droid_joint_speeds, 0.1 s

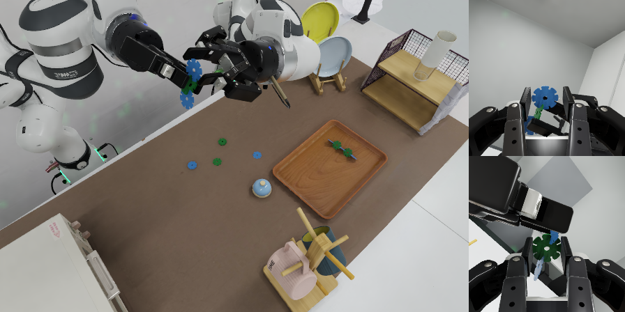R joints 55 -29 -23 -117 -108 147 48, 565 -203 634, 100 6 6, -1 -67 74, 32. L joints -43 24 -1 -66 -124 126 87, 570 -184 657, 6 -89 45, -92 13 37, 43. Camera 877 -376 957, -42 36 -83, 65 76 -1

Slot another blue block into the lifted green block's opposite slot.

[0.00, 0.00, 0.00, 0.00, 0.00, 0.00, 0.00, 1.00, 0.00, 0.00, 0.00, 0.00, 0.00, 0.00, 0.00, 0.52]
